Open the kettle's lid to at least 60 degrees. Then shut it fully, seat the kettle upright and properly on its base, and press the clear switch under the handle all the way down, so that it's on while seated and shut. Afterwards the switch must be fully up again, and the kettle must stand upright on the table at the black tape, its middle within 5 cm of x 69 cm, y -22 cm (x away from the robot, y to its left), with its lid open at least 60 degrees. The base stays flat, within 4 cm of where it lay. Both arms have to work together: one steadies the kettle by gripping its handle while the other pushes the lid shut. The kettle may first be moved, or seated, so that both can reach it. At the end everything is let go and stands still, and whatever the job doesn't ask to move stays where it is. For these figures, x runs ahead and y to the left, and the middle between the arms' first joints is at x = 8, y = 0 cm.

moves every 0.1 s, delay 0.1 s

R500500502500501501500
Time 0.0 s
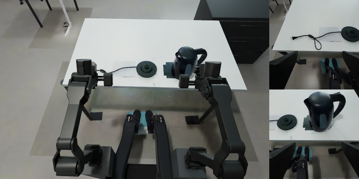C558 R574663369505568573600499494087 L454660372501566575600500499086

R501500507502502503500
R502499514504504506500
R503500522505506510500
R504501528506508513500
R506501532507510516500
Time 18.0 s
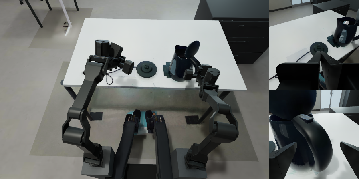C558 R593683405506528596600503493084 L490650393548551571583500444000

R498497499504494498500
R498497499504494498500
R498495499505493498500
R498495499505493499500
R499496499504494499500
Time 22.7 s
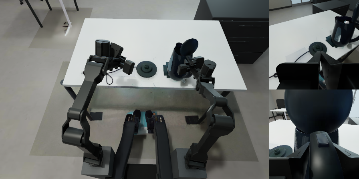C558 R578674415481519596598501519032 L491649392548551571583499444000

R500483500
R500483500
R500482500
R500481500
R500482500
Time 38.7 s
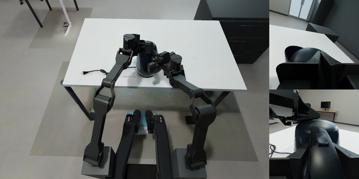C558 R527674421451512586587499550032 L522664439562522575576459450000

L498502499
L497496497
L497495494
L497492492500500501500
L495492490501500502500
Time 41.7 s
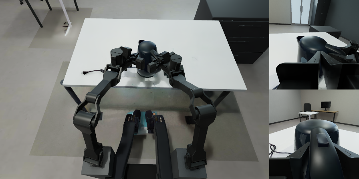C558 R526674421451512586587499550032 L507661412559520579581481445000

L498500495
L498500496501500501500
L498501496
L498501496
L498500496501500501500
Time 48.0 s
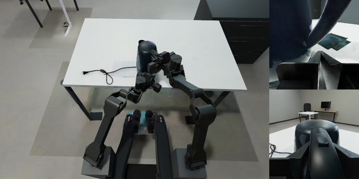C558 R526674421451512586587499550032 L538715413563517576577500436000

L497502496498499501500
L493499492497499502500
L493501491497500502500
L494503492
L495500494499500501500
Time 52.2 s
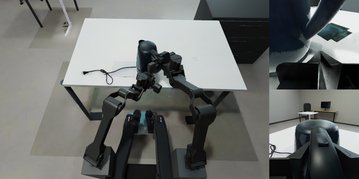C558 R526674421451512586587499550032 L537719411560534573577500437000

L495500495
L496500495
L497500496
L496502496
L496501495
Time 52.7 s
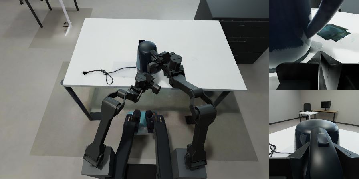C558 R526674421451512586587499550032 L535718409560532573578500437000

L497501495
L497501496
L497501497
L498501497
L497500497
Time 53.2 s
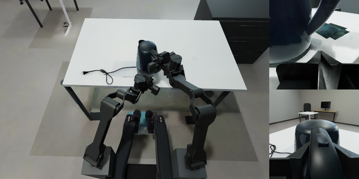C558 R526674421451512586587499550032 L534718407560532573578500437000

L497501496
L497501496
L497501496
L496501497
L497501497
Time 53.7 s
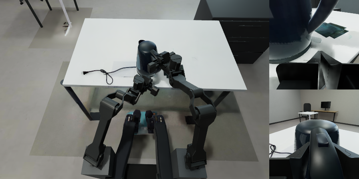C558 R526674421451512586587499550032 L532718406560532573578499437000

L499500498
hold
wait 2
R500494499 L496499496
R500490499502500501490 L493498492
R500486500 L492496489
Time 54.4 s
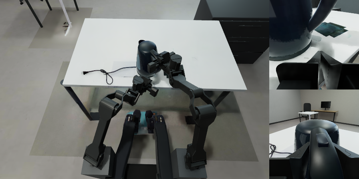C558 R526674421451513586587499550032 L531718404560532573578499437000

R500483500 L492496490
R499480500 L493497490
R499478500503500501490 L492497490
R499479500504500501490 L495498494
R500478500504500501490 L496498495
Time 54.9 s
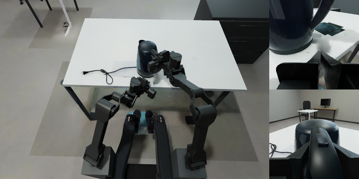C558 R527674422451516586587501549032 L527716399560532573578499437000

R499475500504500501490 L495496494
R499475499504500501490 L495498493
R499474499504500501490 L495498494
R499475499504499501490 L496498494
R499476499504499501490 L496498494
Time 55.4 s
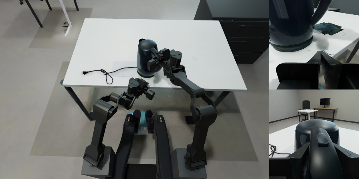C558 R527671422452517586587501549032 L525714397560532573578499437000

R500477499505500501490 L496499496
R499476499505500501490 L497499496
R499477499504500501490 L497499496
R499477499504500501490 L497499496
R499479498504500501490 L497499496
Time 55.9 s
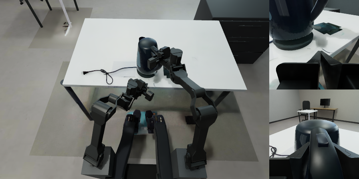C558 R527668423452517586587501549032 L523713394560532573578499437000

R500478498504499501490 L497498497
R499479498504499501490 L498498497
R499478498505500501490 L498498497
R500478499505500501490 L498499497
R500478499504500501490 L498500496
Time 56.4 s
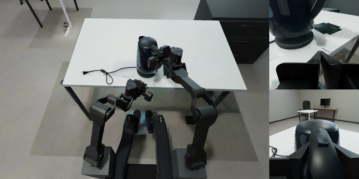C558 R526666423452517586587501549032 L522713393560532573578499437000

R500476499504500501490 L497499496
R500478498504500501490 L497499496
R500478498505499501490 L497499497
R499479498505499501490 L498500498
R499481498504500501490
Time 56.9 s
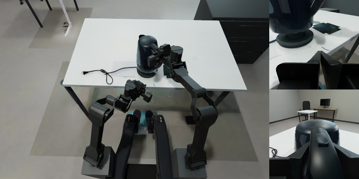C558 R526664423452516586587501549032 L520712391560532573578499437000

R500483498504500501490
R500483498504500501490
R500482498504500501490
R500482498504500501490
R500482498504500501490
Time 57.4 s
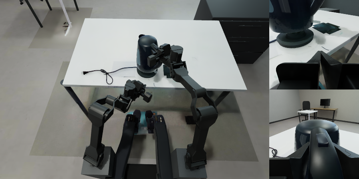C558 R526664423452517586587501549032 L520712391560532573578499437000

R500482497505499501490
R500482497505499501490
R499483498504500501490
R499483498504500501490
R500482498504500501490
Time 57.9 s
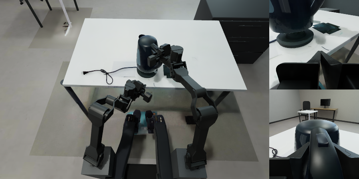C558 R526664423452517586587501549032 L520712391560532573578499437000

R500482497504499501490
R500482498504500501490
R499482498505500501490
R499481498505500501490
R500483498504499501490
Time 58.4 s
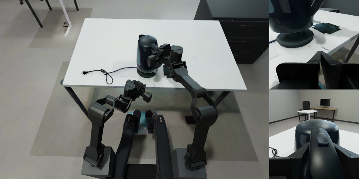C558 R526664423452517586587501549032 L520712391560532573578499437000

R500483498504499501490
R499482498504500501490
R500482498504500501490
R500482498504500501490
R500483498504500501490
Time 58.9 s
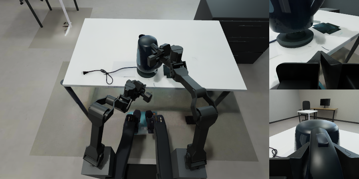C558 R526664423452517586587501549032 L520712391560532573578499437000

R500483498504500502490
R500483498505500501490
R500483498505499501490
R500483498504499501490
R499482498504500501490
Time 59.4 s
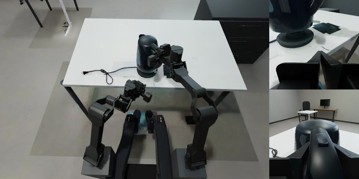C558 R526664423452516586587501549032 L520712391560532573578499437000

R499482498504500501490
R499482498504500501490
R500482498504500501490
R500482497505499501490
R500483498504499501490
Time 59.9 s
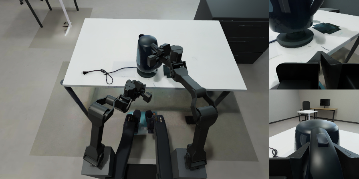C558 R526664423452517586587501549032 L520712391560532573578499437000

R499483498504500501490
R499482498505500501490
R500484498504500501490
R500483498504500501490
R500483498504500501490
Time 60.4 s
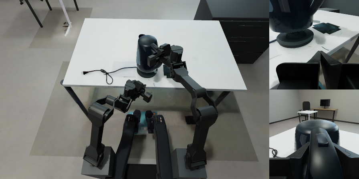C558 R526664423452516586587501549032 L520712391560532573578499437000

R500482498504499501490
R499483498504499501490
R526482500505506501490
R585485500507521501490
R631489492509533501490
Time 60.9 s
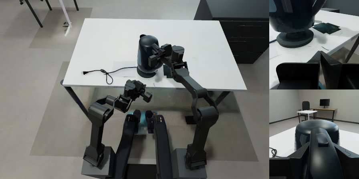C558 R537664423459516590591501541032 L520712391560532573578499437000

R617488487508530501490
R554485489506514500490
R505483495505501500490
R491483498505497500490
R498484498504499500490
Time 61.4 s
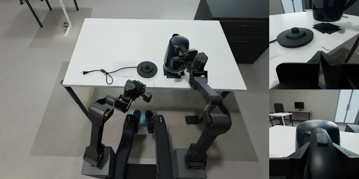C558 R568665421485512598599499515031 L520712391560532573578499437000

R501483498504501500490
R500484498504500500490
R499483499504500500490
R499483498505500500490
R499483498505500500490
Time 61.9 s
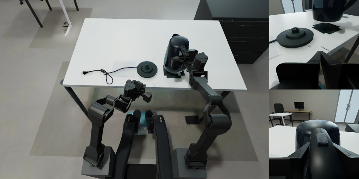C558 R568665421486512598599499514031 L520712391560532573578499437000

R499483498504500500490
R499483499504499500490
R499483499504499500490
R499483498505500500490
R499483498505500500490
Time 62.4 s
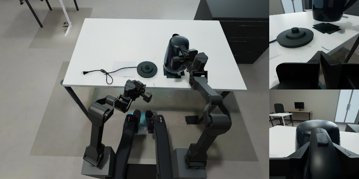C558 R568665421486512598599499514031 L520712391560532573578499437000

R499484498504500500490
R500483499504500500490
R499483499504500500490
R499483498504500500490
R499483498505499500490
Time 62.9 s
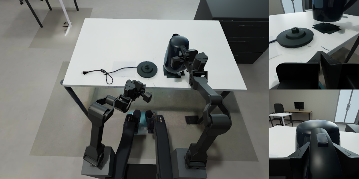C558 R568665421486512598599499514031 L520712391560532573578499437000

R500483499505499500490
R500483499504500500490
R499483498504500500490
R500483498504500500490
R499484498504500500490
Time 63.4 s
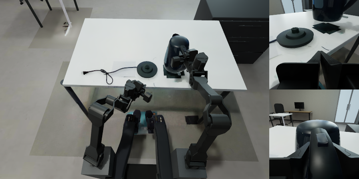C558 R569665421486512598599499514031 L520712391560532573578499437000

R499483498505500500490
R499483498505500500490
R499483498504500500490
R499483498504499500490
R500488499504499500490 L496496498499499501540
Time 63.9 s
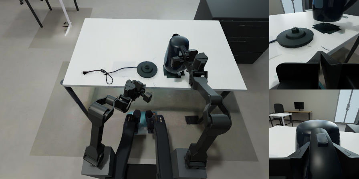C558 R569665421486512598599499514031 L520712391560532573578499437000

R499494499504500500490 L492493496499498501540
R499498499504500500490 L489491496499498501540
R500499499504500500490 L488492497499497501540
R500498499504500500490 L489491496499497501538
R500496499504500500490 L489491496498497501525
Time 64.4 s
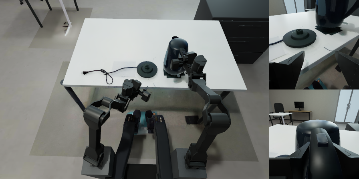C558 R568670420486512598599499514031 L516708390557534575580499439070

R500497500504500500490 L489492496498497501500
R500498500504500500490 L489492496498497500500
R500496499504500500490 L488492495499497500500
R499493499504499500490 L489491496499498500500
R499493500504499500490 L489492496499498501500
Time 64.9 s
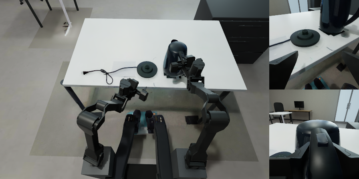C558 R569676420486512598599499514031 L510703388553536577583499444086

R499493500504500500490 L488492496498497501500
R500495500503500500490 L489491496498497501500
R500496500 L489491496499497501500
R499498500501500500490 L489491496499497501500
R499500501 L488492496498497501500
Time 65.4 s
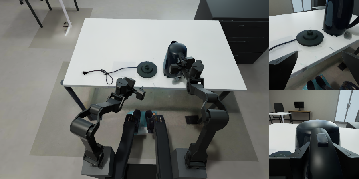C558 R569678420486511598599500514031 L505698386549538578585499447086

R500502501500500500490 L488492496498497500500
R499505501499500500490 L489491496499497500500
R499502500500500499530 L489491496499497501500
R499500500500500499530 L488492496499497501500
R500497496500500500528 L489491496499497501500
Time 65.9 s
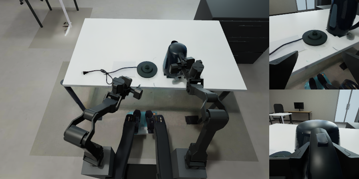C558 R569680420487512598599499513042 L500693385545540580587499451086

R500490492501499500507 L489491496499497500500
R501483491501499500500 L489491496498497500500
R501484492499499499500 L489492496498497501500
R501483494496499499500 L489490496499497501500
R501481495495499499500 L489491496
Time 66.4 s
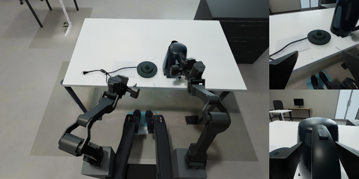C558 R569678417486518597599500514061 L494688383540543581590499456086

R502479496494499498500 L488491497499497500500
R501480497494499498500 L488490496498497501500
R500481497493499498500 L490491496498497501500
R501480497493499498500 L490491496
R501481497493499498500 L489491496499497500500
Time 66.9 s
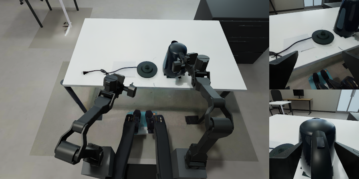C558 R570672415485531594599499516061 L489684381536545582592500460086

R501481498493498498500 L488490496499497501500
R500485499496499499500 L493495498
R499489499 L498498500
R500494500
R499493500
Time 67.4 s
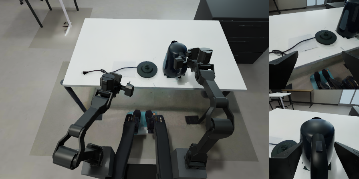C558 R571668414484540590598499517061 L485681380533546583593500463086

R499494500
R499493500
R500494500
R500493500
R500494500
R499496500
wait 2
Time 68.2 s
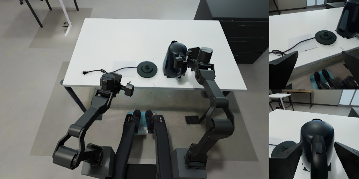C558 R570667414484539591598499517061 L486681381533546583593500463086

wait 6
R500500501500500500460
R500501502500500500460
R500501503501500501460
R501503504500500501476
R501503503
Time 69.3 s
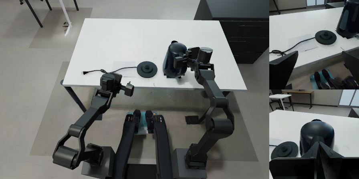C558 R570667415484538591599499517001 L486681381533546583593500463086

R501502503
R501502504
R500502504
R500504502
R500508501
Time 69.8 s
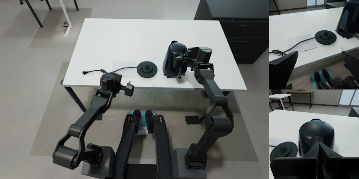C558 R571668417484538591599500517000 L486681381533546583593500463086

R500510501
R500510501
R500509501
R500510501
R500508500
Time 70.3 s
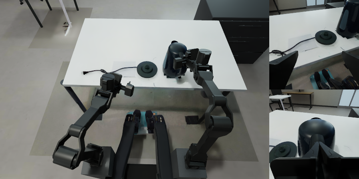C558 R571671417484536592599499517000 L486681381533546582593500463086

R500507500
R500507500
R500502500
R500498499
R500495499
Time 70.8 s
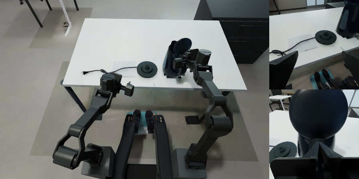C558 R571671417484537592599499517000 L486681381533546582593500463086

R500492499
R500493499500501500540
R501493498501501500540
R500495498500500500540
R501496498500500500530
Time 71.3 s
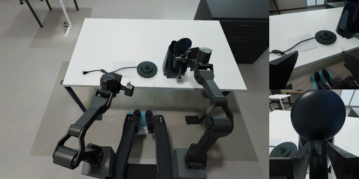C558 R571668416485538591599499516039 L486681381533546582593500463086

R500497499500500500512
R501498499500500500505
hold
hold
hold
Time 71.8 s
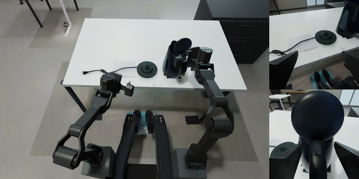C558 R571667416485538591599500516060 L486681381533546582593500463086

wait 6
R501497494499501500500
R507490476496503500500
R513484455493505500500
R515482442491507499500
R513486443491507499500
R509493459494504500500
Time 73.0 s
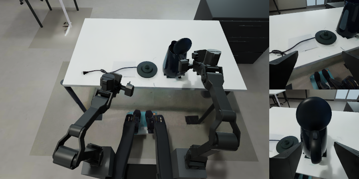C558 R575660398492546588600500509060 L486681381533546582593500463086

R504498482497502500500
R502501496
hold
hold
hold
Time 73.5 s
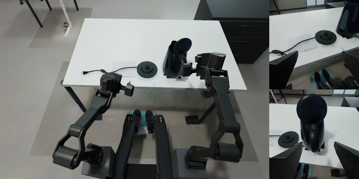C558 R577659390494550586600500507060 L486681381533546582593500463086

hold
hold
hold
hold
hold
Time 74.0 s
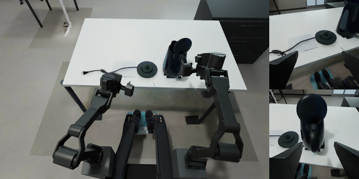C558 R577659390494550586600500507060 L486681381533546582593500463086

hold
hold
hold
hold
hold
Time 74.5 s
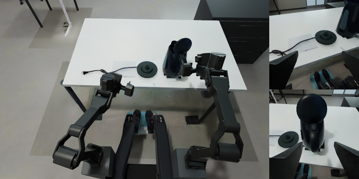C558 R577659391494550586600500507060 L486681381533546582593500463086

hold
